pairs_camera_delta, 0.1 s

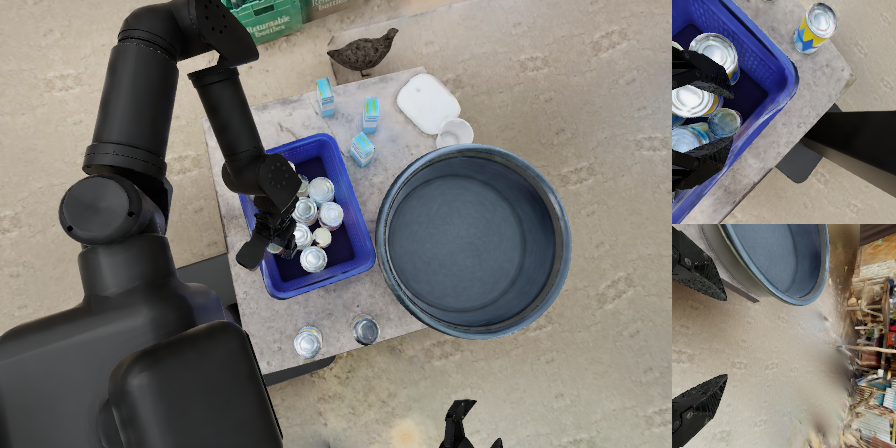R 357 443 863, 68 -35 65, 53 84 -11, 95. L -165 65 984, -18 40 90, -86 -50 5, 56. Camera 1113, 1 -12 -99

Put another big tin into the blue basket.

R: grip=+1 | L: position x=+13 y=+29 z=-14 rotation rx=-0.4 ry=+0.1 rz=-1.9 grip=+39
